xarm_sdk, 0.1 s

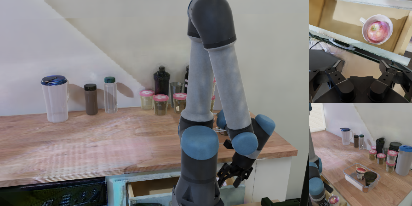R 111 -159 -43, 12 37 -92, 31 -89 -32, 85. Camera -929 338 710, 92 -19 -35, -20 -98 0
arm.set_servo_cartesian([111.5, -159.0, -43.4, -160.9, -12.9, 14.8])
arm.set_gripper_position(848)

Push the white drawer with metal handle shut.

arm.set_servo_cartesian([101.7, -158.6, -49.2, -159.8, -13.1, 14.5])
arm.set_gripper_position(850)
